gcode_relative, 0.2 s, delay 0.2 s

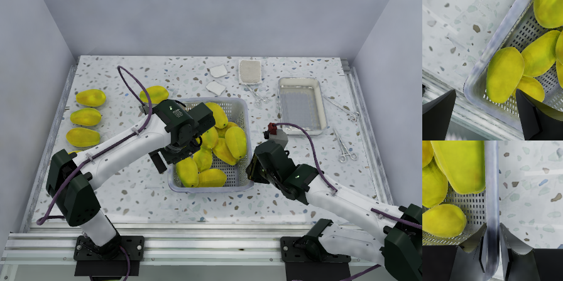R 221 -119 96, 65 26 -71, 2 -94 -33, 14. L 218 111 170, 30 26 -92, 59 -81 -4, 75. Camera -159 7 962, 49 0 -87, 1 -100 0

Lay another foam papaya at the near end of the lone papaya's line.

T1 G91 G1 X0.0 Y0.0 Z0.0 A0.0 B0.0 C0.0 S0.0
T2 G91 G1 X-1.4 Y-13.2 Z1.0 A0.3 B0.2 C-1.9 S76.0
